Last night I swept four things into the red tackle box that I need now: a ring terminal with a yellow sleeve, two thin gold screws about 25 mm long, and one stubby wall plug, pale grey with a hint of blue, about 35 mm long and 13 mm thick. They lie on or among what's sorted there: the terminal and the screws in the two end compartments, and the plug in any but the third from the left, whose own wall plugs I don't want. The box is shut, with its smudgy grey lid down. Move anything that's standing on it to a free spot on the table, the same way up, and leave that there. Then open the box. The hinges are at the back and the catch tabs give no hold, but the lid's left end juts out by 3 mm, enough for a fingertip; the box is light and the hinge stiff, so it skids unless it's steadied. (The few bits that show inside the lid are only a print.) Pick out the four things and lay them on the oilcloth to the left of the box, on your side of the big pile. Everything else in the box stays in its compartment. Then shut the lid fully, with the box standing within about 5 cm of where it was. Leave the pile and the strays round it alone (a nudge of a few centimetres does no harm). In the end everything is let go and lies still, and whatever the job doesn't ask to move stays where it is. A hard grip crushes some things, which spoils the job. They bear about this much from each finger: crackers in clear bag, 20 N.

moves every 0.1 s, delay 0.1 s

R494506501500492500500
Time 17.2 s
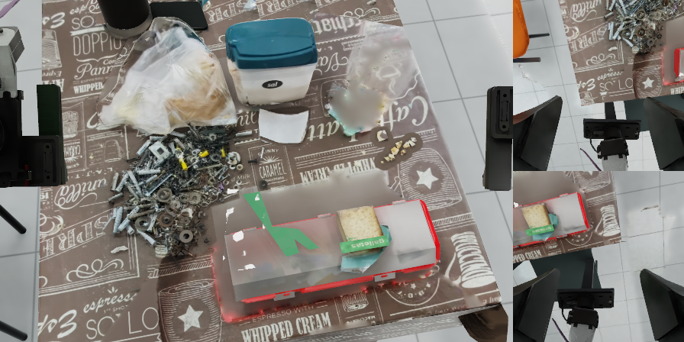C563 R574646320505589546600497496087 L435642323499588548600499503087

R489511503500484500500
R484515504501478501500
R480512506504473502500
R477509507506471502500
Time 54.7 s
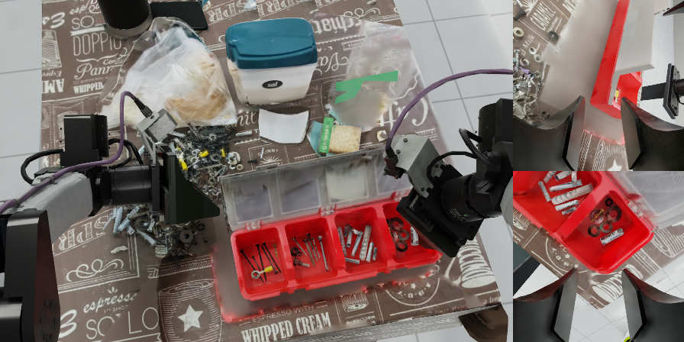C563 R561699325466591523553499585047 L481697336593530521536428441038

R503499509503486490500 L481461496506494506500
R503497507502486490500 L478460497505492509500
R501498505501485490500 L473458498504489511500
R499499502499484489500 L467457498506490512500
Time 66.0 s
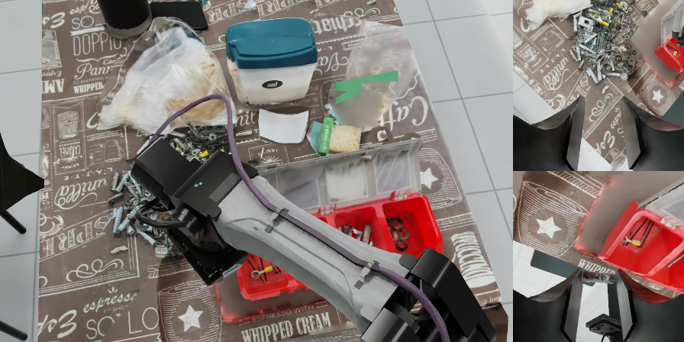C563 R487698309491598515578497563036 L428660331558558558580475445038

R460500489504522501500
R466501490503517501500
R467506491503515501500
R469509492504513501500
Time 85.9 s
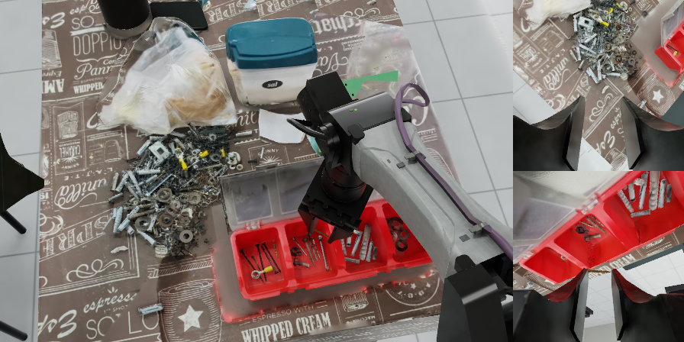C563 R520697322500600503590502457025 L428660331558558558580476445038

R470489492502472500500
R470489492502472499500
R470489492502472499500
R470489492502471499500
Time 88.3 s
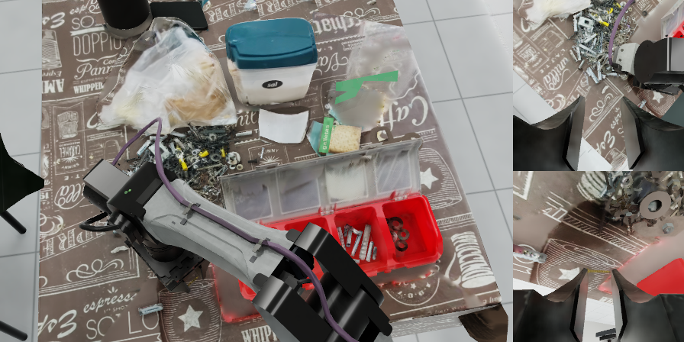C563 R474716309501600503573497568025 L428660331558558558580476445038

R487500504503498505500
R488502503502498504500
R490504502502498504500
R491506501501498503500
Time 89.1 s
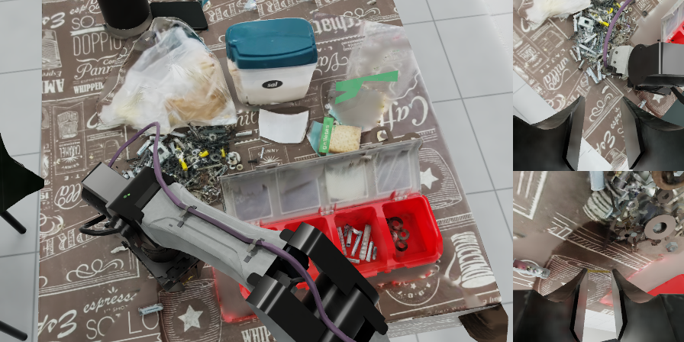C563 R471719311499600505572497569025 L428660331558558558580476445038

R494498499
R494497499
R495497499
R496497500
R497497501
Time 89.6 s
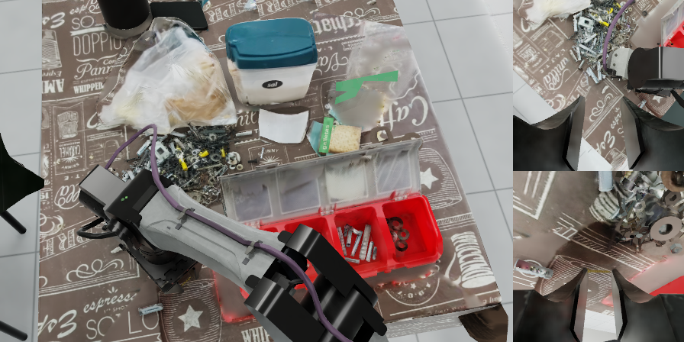C563 R471720310498600505572497570025 L428660331558558558580476445038

R498497501
R498497501
R498497501
R498497501
R498497501
R498497501
R498497501
R499498501
hold
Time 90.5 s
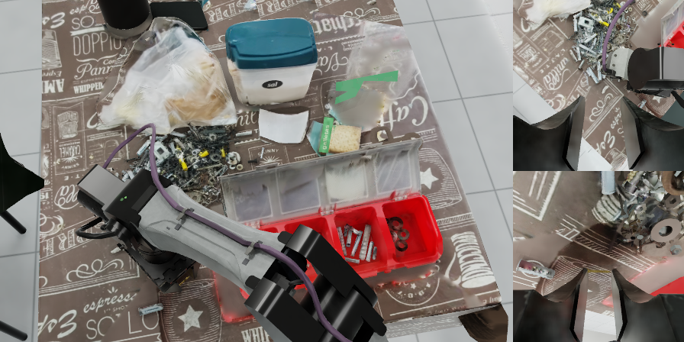C563 R470719311498600506571498570025 L428660331558558558580476445038

hold
hold
R500499500500500501514
R500499500500500501505
hold
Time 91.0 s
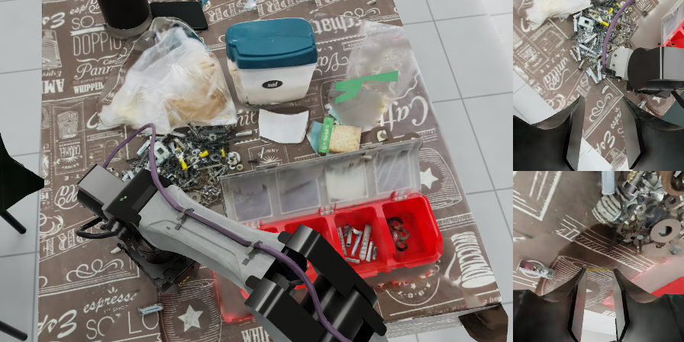C563 R470719311497600506571498570031 L428660331558558558580476445038

R500499499500500500495
R501499499
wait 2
R504479500500497501500
R508459500500494502500
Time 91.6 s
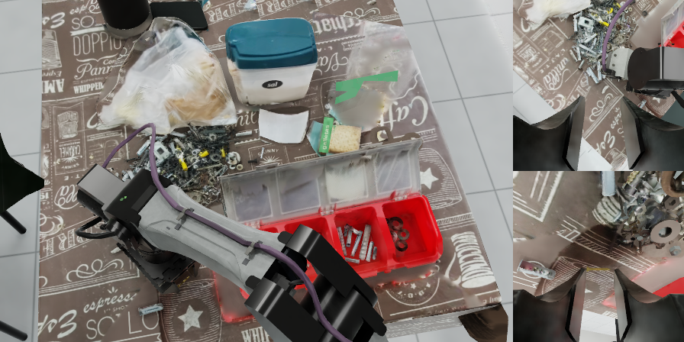C563 R470719311497600506571498570030 L428660331558558558580476445038

R517445501501487505500
R525432502502482507500
R528442502502479509500
R529462500501477507500
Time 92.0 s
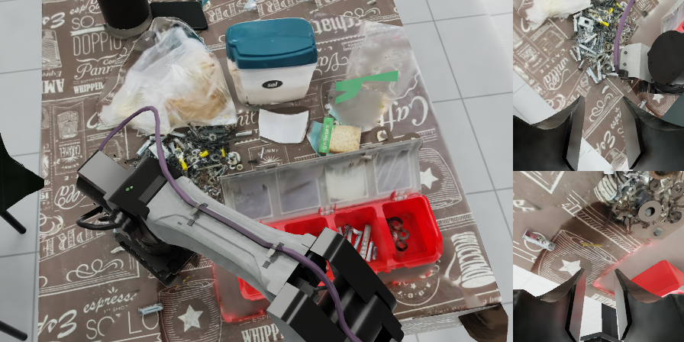C563 R472707312491599509562499579030 L428660331558558558580476445038

R527486497499475505500
R522497497499474505500
R519497500500473508500
R516491504502473511500
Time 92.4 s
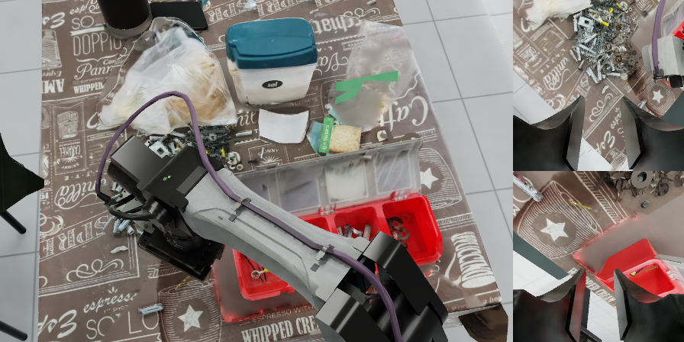C563 R482703311487599504543502590030 L428660331558558558580476445038

R514487507504473514500
R514487507504473514500
R514490505504473514500
R513492505503473513500
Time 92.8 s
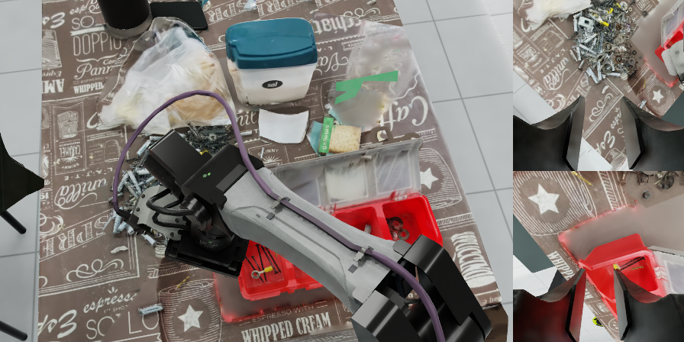C563 R490702312479598500519504598030 L428660331558558558580476445038

R514493504503473513500
R513494504503475513500
R509494502503480511500
R506494501503484510500
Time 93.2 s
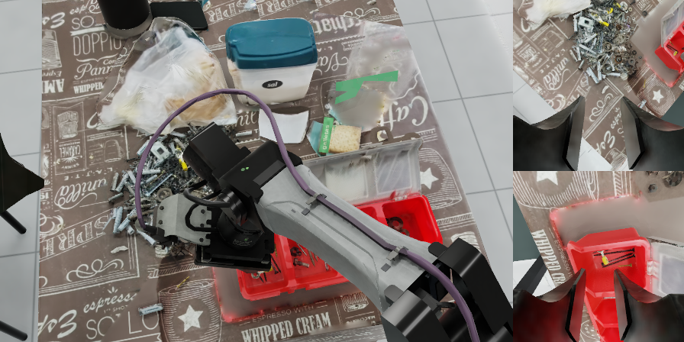C563 R495703314472596495498504600030 L428660331558558558580476445038

R503494501502486509500
R504495500501489508500
R505495501501491507500
R506496499501492507500
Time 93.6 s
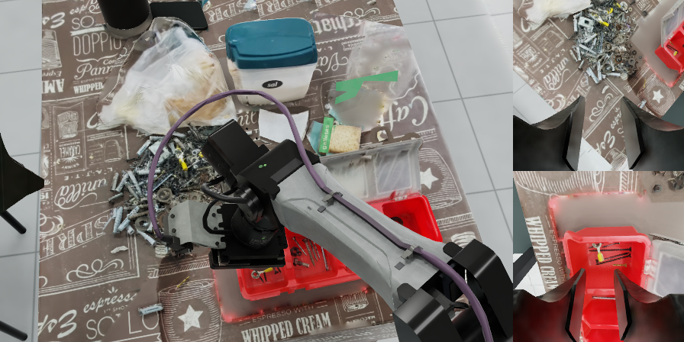C563 R499703315467594492483503599030 L428660331558558558580476445038

R506495499501492507500
R505495499501493507500
R502493500501495506500
R500493499501497505500
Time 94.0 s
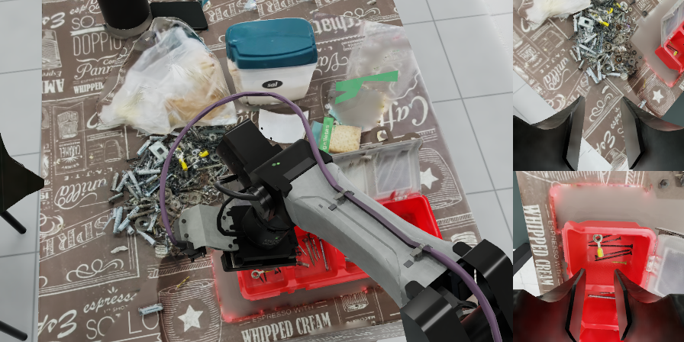C563 R501704315466593490477502597030 L428660331558558558580476445038

R498493498501498505500
R498493498500499504500
R498493498500499504500
R498492498500500504500
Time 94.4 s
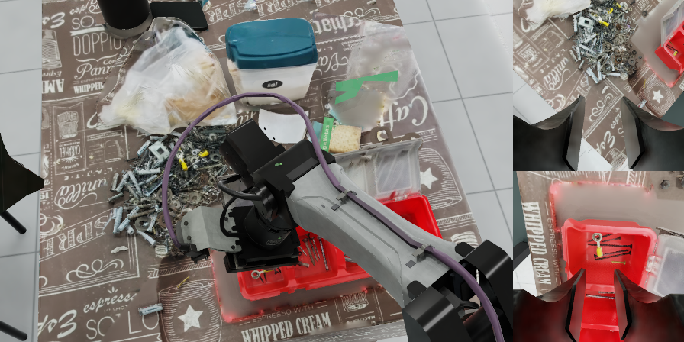C563 R502704315465593490474501597030 L428660331558558558580476445038

R498493499500500504500
R499495499
hold
R500502499
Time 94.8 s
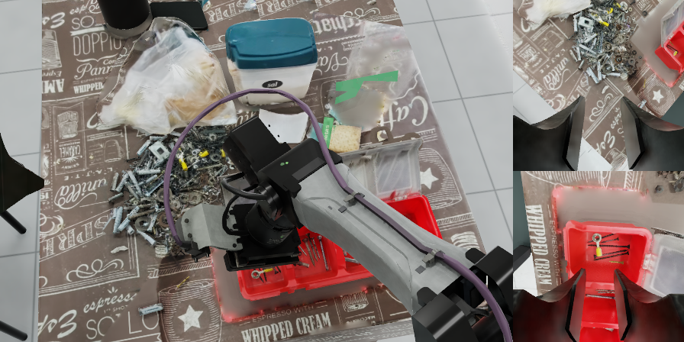C563 R501702315462592490474500597030 L428660331558558558580476445038

R501502499
hold
hold
hold
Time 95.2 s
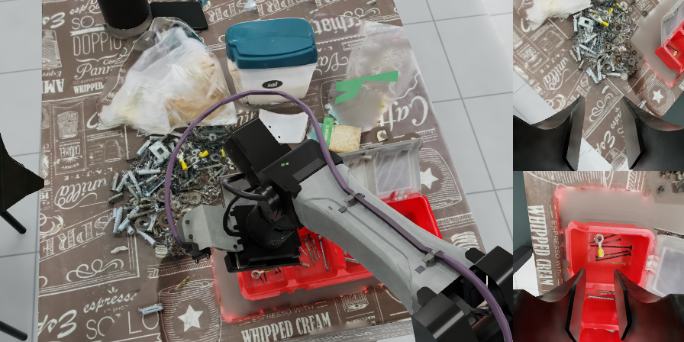C563 R501702315462592489474500597030 L428660331558558558580476445038

hold
R501503499501497495500
R502505496501494491500
R500507499504492488500
R498508503506490486500
R497517505505492488500
R500527506503496490500
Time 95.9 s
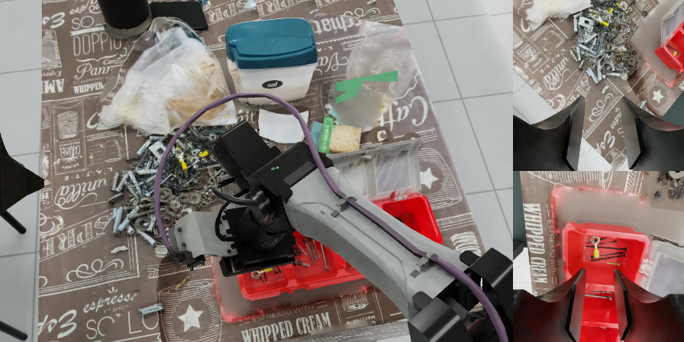C563 R499702315465593492468496594030 L428660331558558558580476445038

R504533504501498492500
R504535503501499493500
R504531502500499493500
R503528502500499494500
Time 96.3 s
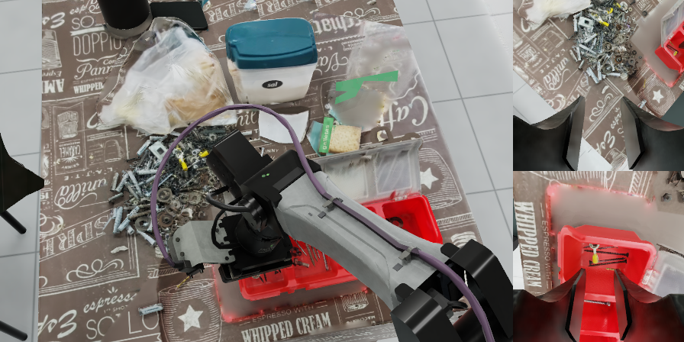C563 R500708315469595492465497594030 L428660331558558558580476445038

R503525502500499494500
R504525500500499494500
R504524500500499493500
R505524499500499493500
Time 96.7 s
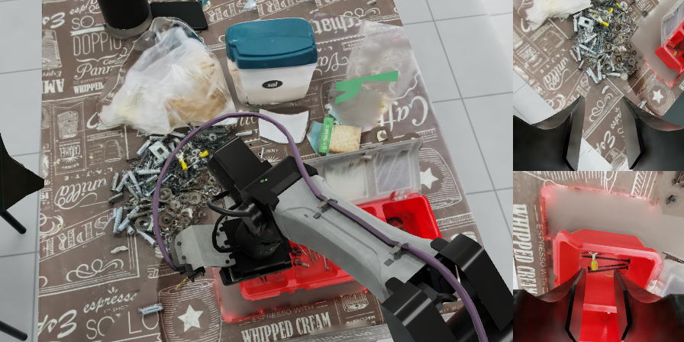C563 R500711316469595492465497594030 L428660331558558558580476445038

R504521500500499494500
R505521498499499493500
R506521497498499493500
R506520497498500493500
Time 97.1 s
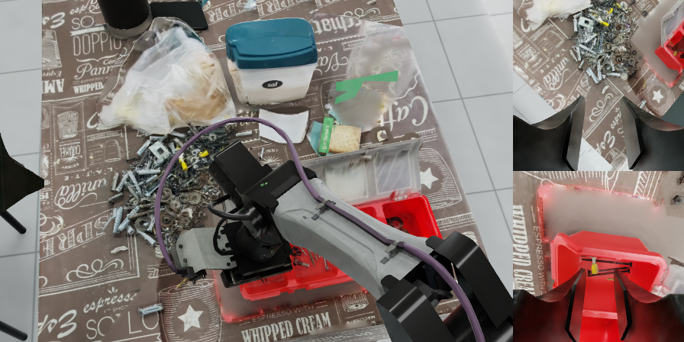C563 R500713316469595492465497594030 L428660331558558558580476445038

R506519497498500493500
R505517498499499493500
R505516498499499493500
R505515498499500493500
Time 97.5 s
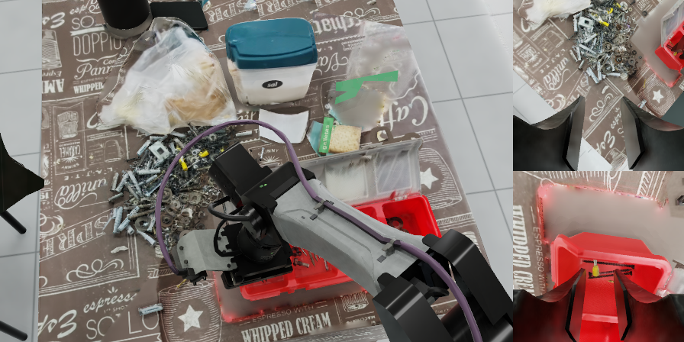C563 R500714315470595491465497594030 L428660331558558558580476445038

R505515498499500494500
R504513498499499495500
R502507499500500496500
R501502500
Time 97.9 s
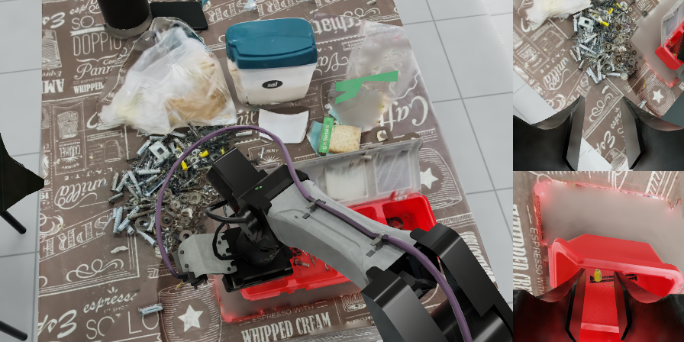C563 R501718315474596490465500594030 L428660331558558558580476445038

hold
hold
hold
hold
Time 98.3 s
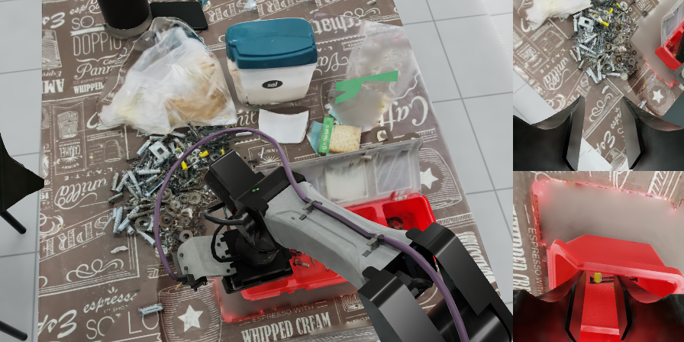C563 R501718315475597491464499593030 L428660331558558558580476445038

R499499500499500501476
R499499500499500501476
R500499500499500501487
R499499500499500501495
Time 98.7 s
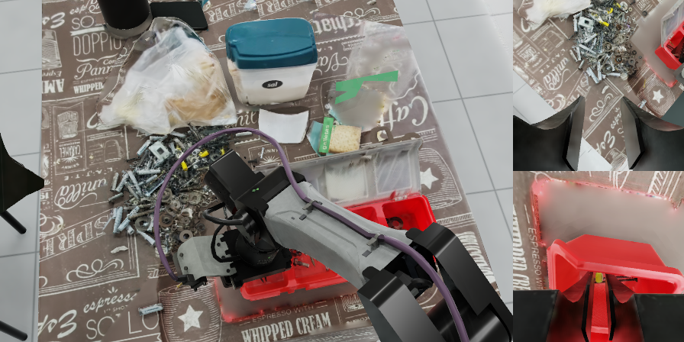C563 R501718315475597491464499593012 L428660331558558558580476445038

R499499500499500501495
R499499499499500501495
hold
hold
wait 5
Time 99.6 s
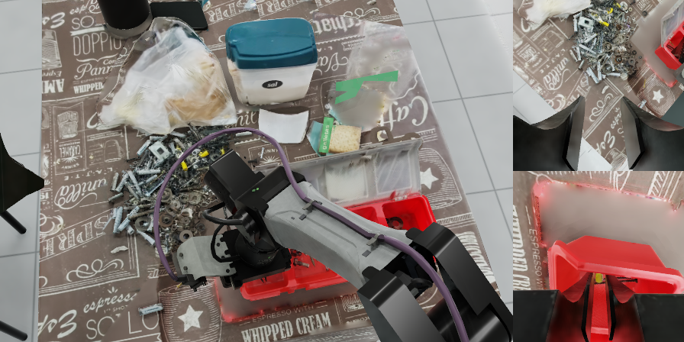C563 R501718315475596491464500593012 L428660331558558558580476445038

hold
hold
R501491500
R501482500
R501468500
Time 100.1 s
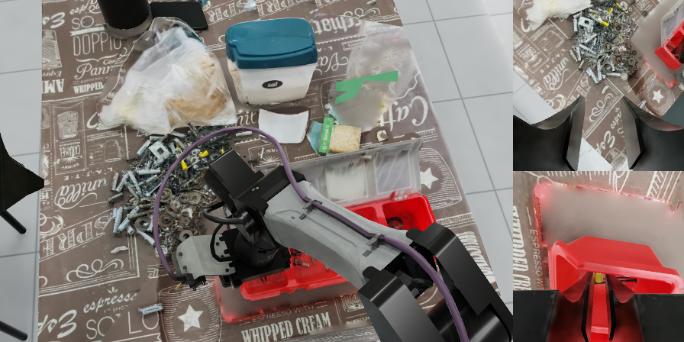C563 R501718315474596490464500593012 L428660331558558558580476445038

R502457498
R502443497
R503432495
R490442491501505500490
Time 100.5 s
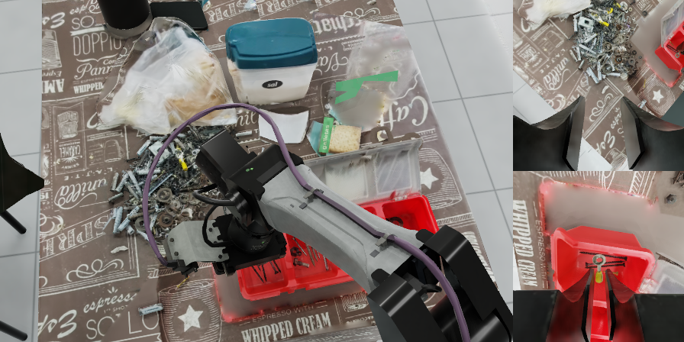C563 R499707317475596490464500593012 L428660331558558558580476445038

R479458487500510499490
R477476483499511498490
R472489485499514497490
R470500490498517496490
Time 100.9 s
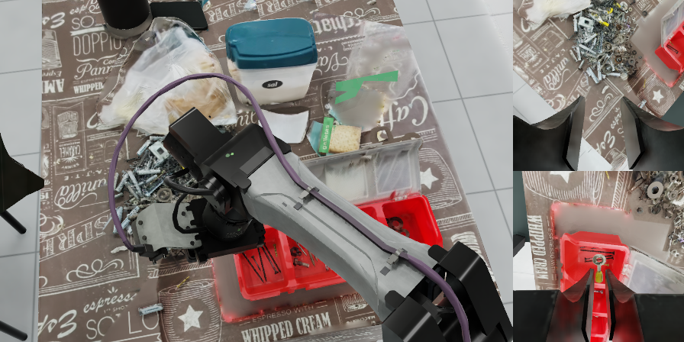C563 R490694315471595493468497595012 L428660331558558558580476445038

R466506494499518495490
R464508495500520495490
R463508496501521496490
R468508498502521497490
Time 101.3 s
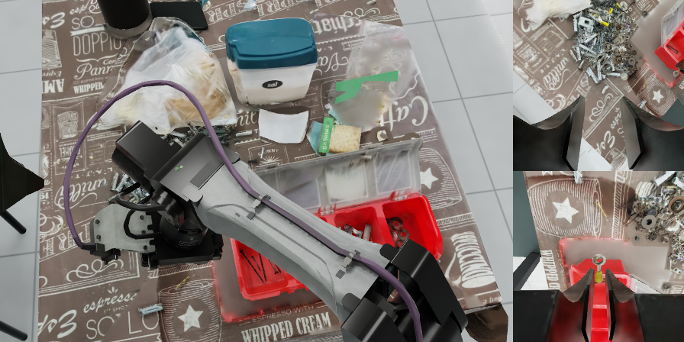C563 R477695312472596494481501598012 L428660331558558558580476445038

R472518501502518497490
R474527503503514497490
R473532505504511498490
R474533507505508500490
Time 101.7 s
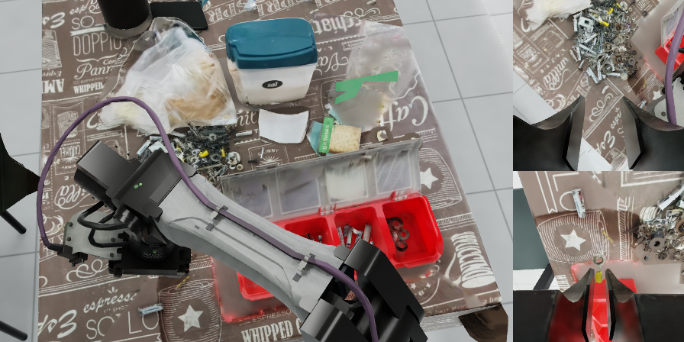C563 R468701308475597494494505600012 L428660331558558558580476445038

R477529508506507502490
R480524510507506503490
R484522510507505502490
R489523508506504500490
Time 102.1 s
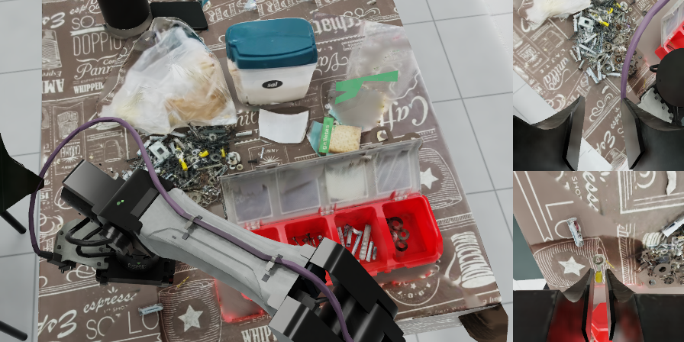C563 R463709308474596495498505600012 L428660331558558558580476445038

R493521506505504499490
R496519506505503499490
R497517506505503499490
R498517506505503499490
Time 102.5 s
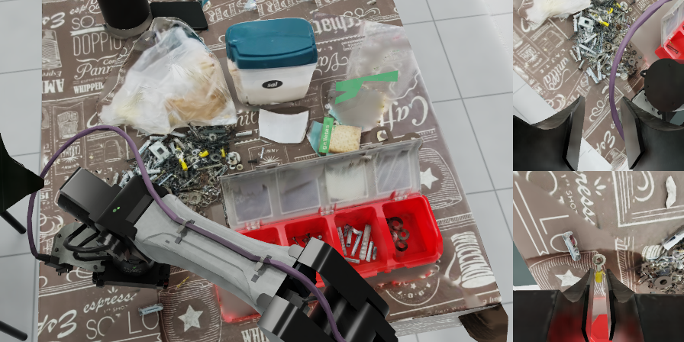C563 R461712308474596496499504600012 L428660331558558558580476445038

R498519506504502499490
R499520505504502499490
R499519505504502499490
R499516505504502499490
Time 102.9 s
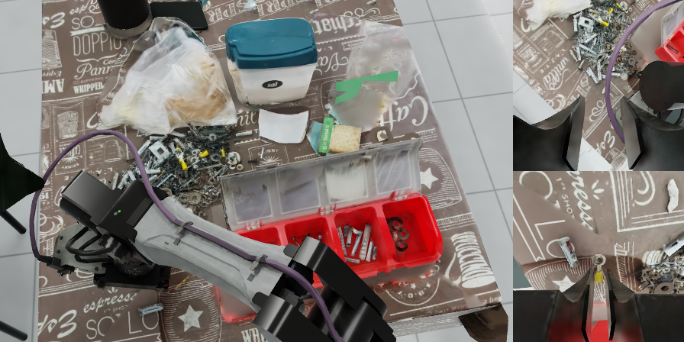C563 R460715308474597496500504600012 L428660331558558558580476445038

R498512506505502500490
R498510506505502500490
R499509505504502499490
R499507505504502499490
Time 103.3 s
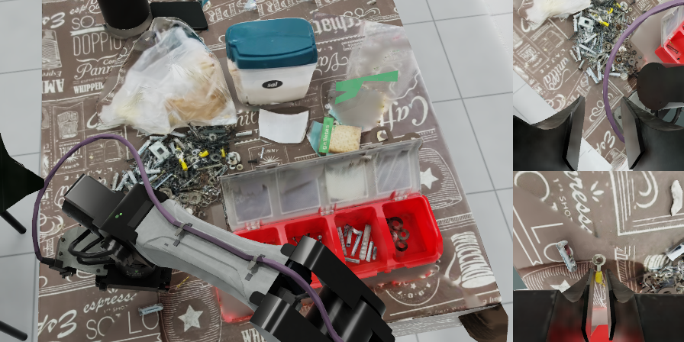C563 R460717308474596496500504600012 L428660331558558558580476445038

R499507505504502499490
R499507505504502499490
R500506503503501499490
R501504502
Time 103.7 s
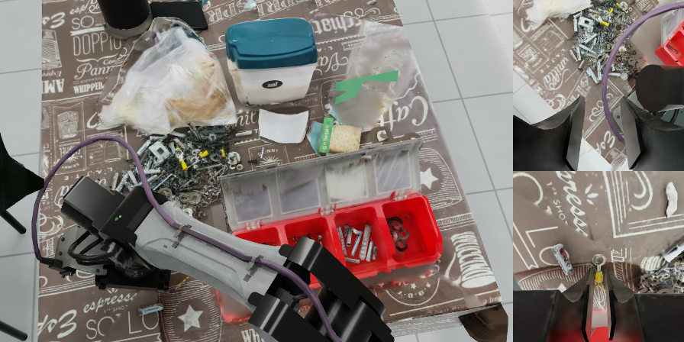C563 R460718309474597500501501600012 L428660331558558558580476445038

R501502501
hold
hold
hold
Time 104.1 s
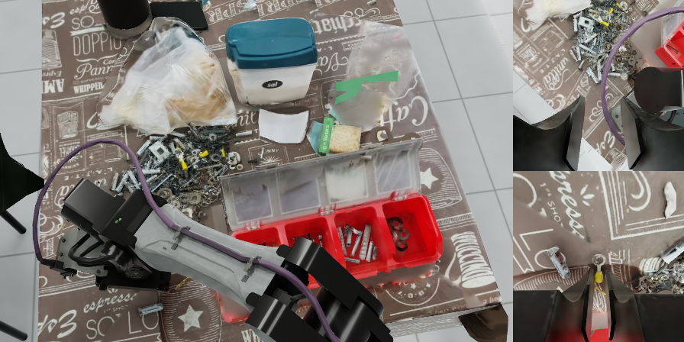C563 R460719310475597501501499600012 L428660331558558558580476445038

hold
R500499499499500500514
R500499499499500500513
R500499499499500500511
hold
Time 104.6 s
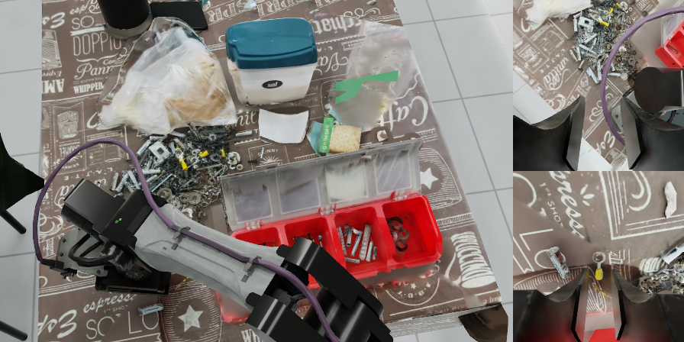C563 R460719310475597501501499600023 L428660331558558558580476445038

hold
hold
R506479501501504500500
R512459503503509501500
R525445507505516501500
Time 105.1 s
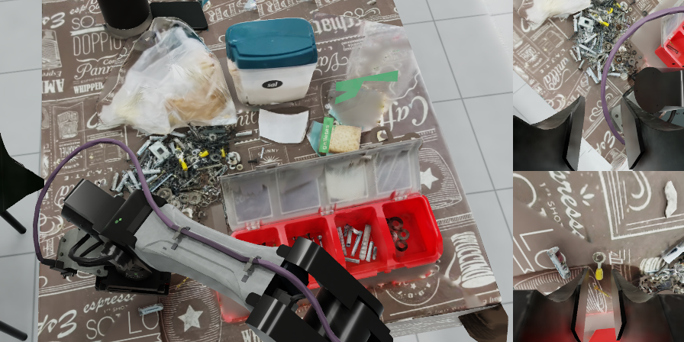C563 R461719310475597501502500600024 L428660331558558558580476445038

R536431511508521503500
R531437510508517504500
R530452512509520504500
R527472510509522502500
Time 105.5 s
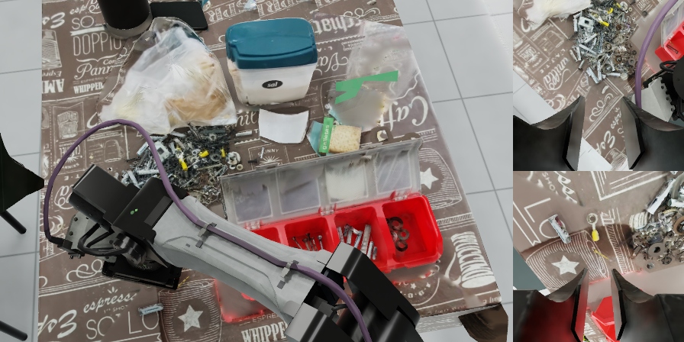C563 R466708310475597508515496599024 L428660331558558558580476445038

R532485508509526501500
R530483513511528504500
R528476519514529507500
R526472523516530509500
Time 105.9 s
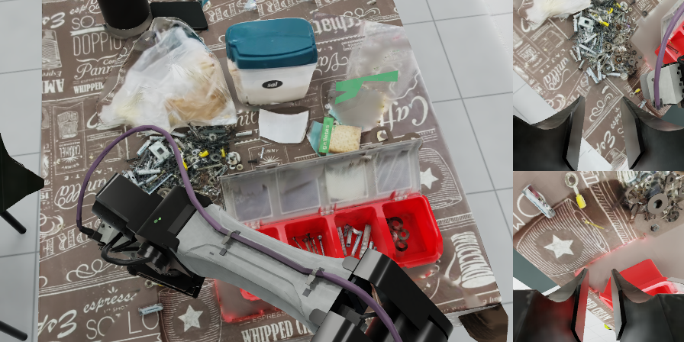C563 R478707309484597517538490592024 L428660331558558558580476445038

R527473524517530509500
R528476523517530508500
R529478522517529507500
R529478522517530507500
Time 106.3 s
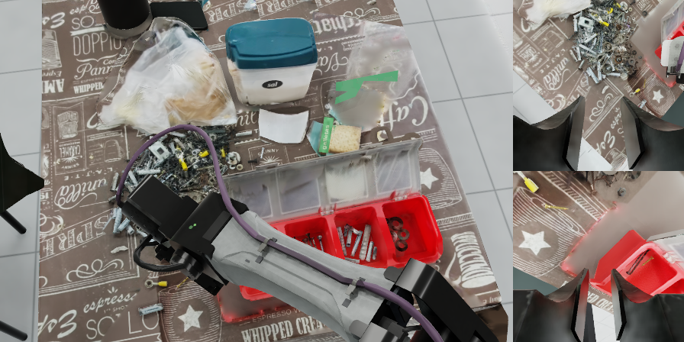C563 R487706312489595530561482578024 L428660331558558558580476445038

R529478522517530507500
R529478521517530507500
R531479521517529507500
R531481520516527507500
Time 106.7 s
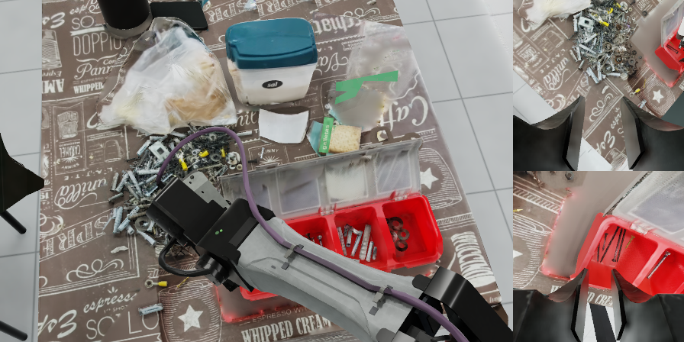C563 R496706315499591541578475557024 L428660331558558558580476445038

R527481519515522506500
R523482518513518506500
R519482516512515505500
R517483515512513505500
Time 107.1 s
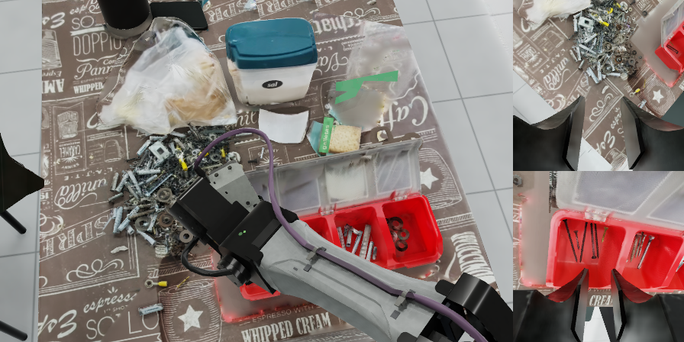C563 R503706317506588547587473540024 L428660331558558558580476445038

R515483514511511505500
R513483513511509505500
R512482513510508504500
R512482512510508504500
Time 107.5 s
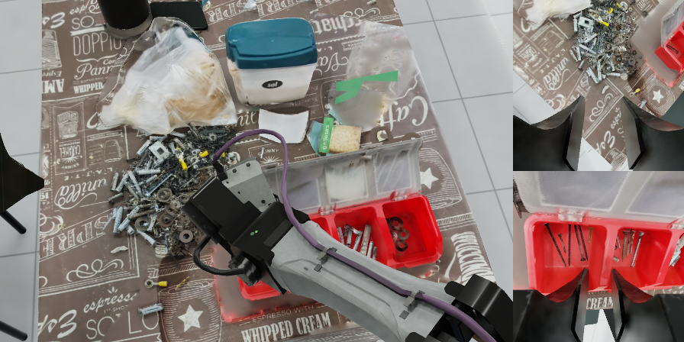C563 R507706318510587549591472531024 L428660331558558558580476445038

R512483512510508504500
R511483511509507504500
R508482511509505504500
R505482511509504504500
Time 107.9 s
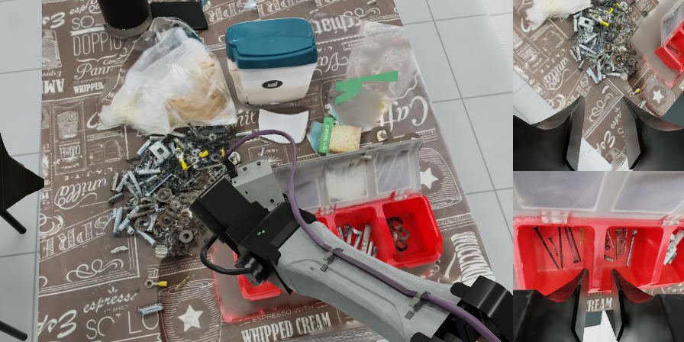C563 R510707319513586550592472526024 L428660331558558558580476445038

R505482510508503504500
R504482509508503503500
R505482509508503503500
R503484508507503503500
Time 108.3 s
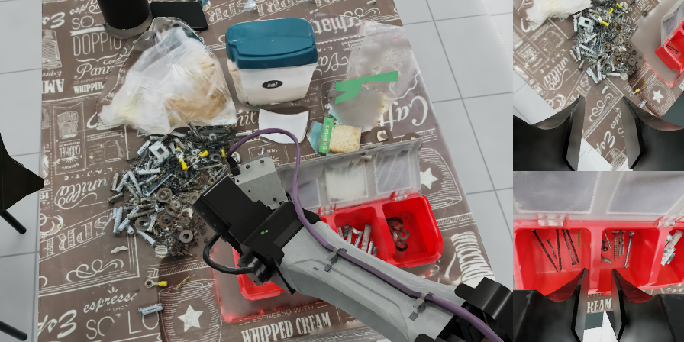C563 R510706320512585552593472524024 L428660331558558558580476445038

R502490506505502502500
R501497503
hold
hold
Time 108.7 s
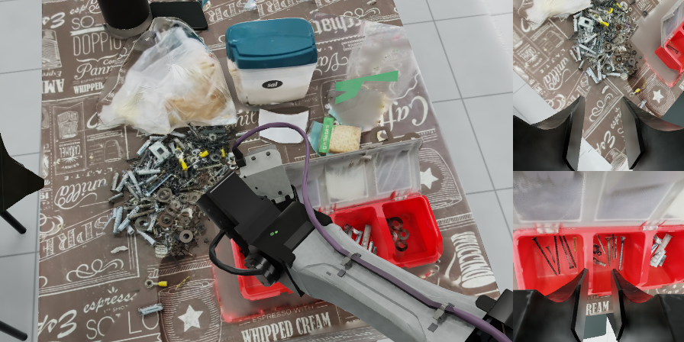C563 R511702322511582556594473520024 L428660331558558558580476445038

hold
hold
R497503501500499501528
R494506504501499502528
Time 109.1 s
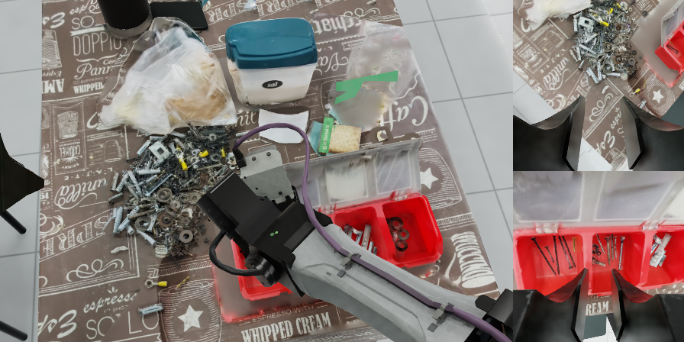C563 R511702322512582556594473520029 L428660331558558558580476445038

R495515504502499502518
R497524504
R498522503
R500521504
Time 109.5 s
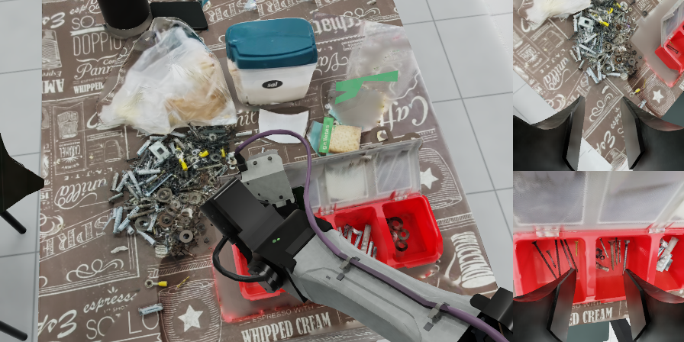C563 R511706322510581558595474519051 L428660331558558558580476445038

R500521504
R503524502
R503524500497499497500
R502521500497498497500
